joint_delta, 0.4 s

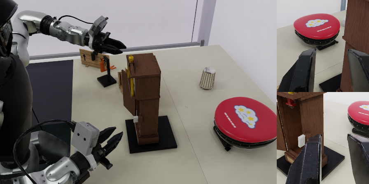R joints 17 -84 -2 -24 76 -19 19, 287 -159 220, 76 65 1, 65 -76 0, 21. L joints -19 102 -14 -28 -96 -2 1, 336 154 276, 85 -51 -12, -52 -85 -2, 27. Camera 280 -577 679, 12 77 -63, 99 -16 -1

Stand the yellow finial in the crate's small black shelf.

R500500500500500500500501 L109343424559463876481501
